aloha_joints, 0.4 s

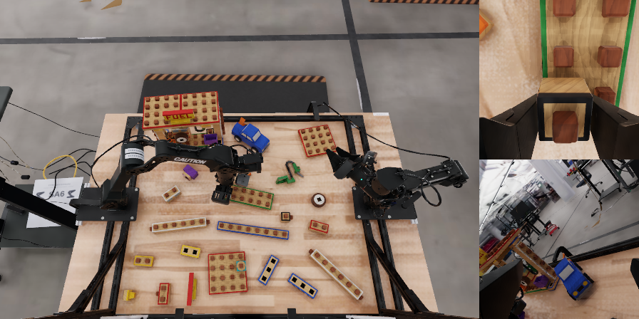R joints 16 2 4 -10 67 49, 120 -291 204, 79 61 -5, 42 -60 -68, 80. L joints 9 123 88 -55 1 23, 64 67 34, 0 0 -100, -97 24 0, 31. Camera -296 6 1050, 42 1 -91, 0 -100 -1
[0.156, 2.148, 1.542, -0.961, 0.010, 0.399, 0.39, 0.274, 0.026, 0.077, -0.176, 1.173, 0.859, 1.00]

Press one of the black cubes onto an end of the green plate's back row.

[0.155, 2.167, 1.547, -0.967, 0.007, 0.398, 0.21, 0.274, 0.026, 0.077, -0.176, 1.173, 0.859, 1.00]
